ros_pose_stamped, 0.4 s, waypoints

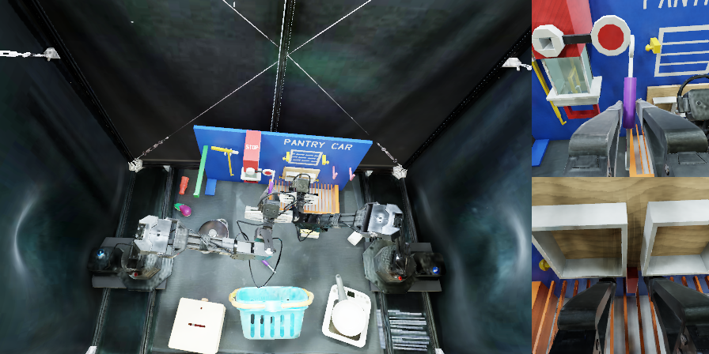R 324 -117 83, 92 -6 -38, -6 -100 0, 26. L 199 9 278, 99 -9 -13, -9 -100 -1, 11. Camera -231 66 1244, 45 -4 -89, 1 -100 5
right_pose: {position: {x: 0.3241, y: -0.1166, z: 0.0828}, orientation: {x: 0.831, y: -0.027, z: 0.555, w: 0.016}}
right_gripper: {position: 0.0262}
left_pose: {position: {x: 0.1988, y: 0.0092, z: 0.2776}, orientation: {x: 0.750, y: -0.037, z: 0.660, w: 0.029}}
left_gripper: {position: 0.0114}

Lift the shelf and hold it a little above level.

right_pose: {position: {x: 0.3240, y: -0.1165, z: 0.0818}, orientation: {x: 0.831, y: -0.026, z: 0.555, w: 0.017}}
right_gripper: {position: 0.0227}
left_pose: {position: {x: 0.2066, y: 0.0158, z: 0.2796}, orientation: {x: 0.749, y: -0.026, z: 0.661, w: 0.022}}
left_gripper: {position: 0.0000}
